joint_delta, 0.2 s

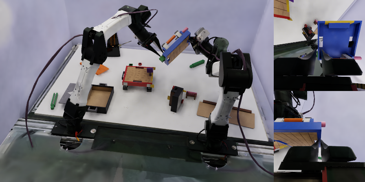R joints 2 82 40 64 -45 -20, 403 -179 298, 64 73 26, 52 -65 56, 6. L joints -31 123 132 -74 34 -69, 342 -38 245, 1 -64 -77, 51 -65 56, 18. Camera -714 -79 863, 77 11 -63, 14 -99 0

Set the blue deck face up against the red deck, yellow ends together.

R500500500500500501494 L500496495499500496499
